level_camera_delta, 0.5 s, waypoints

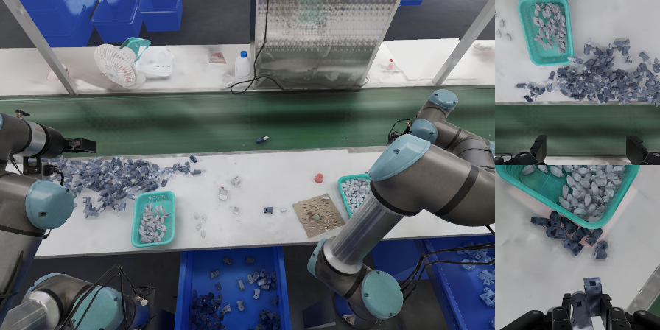R 619 911 639, -1 100 0, -62 0 78, 35. L -467 618 450, -1 88 48, -100 1 -4, 87. Camera 1047, 1 84 55, 100 -1 0

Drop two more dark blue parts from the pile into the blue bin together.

R312516509500445500465 L500500500500500500501
